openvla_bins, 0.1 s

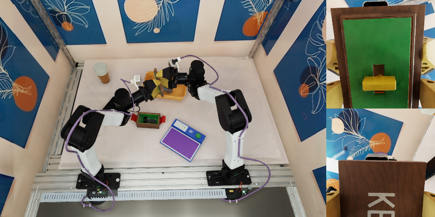R -18 -143 922, -100 -1 0, 0 25 97, 76. L -23 -105 913, 85 -50 13, 0 -25 -97, 76. Camera 961, -2 -51 -86

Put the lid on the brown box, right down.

128 128 128 128 128 128 193 128 128 128 128 128 128 247
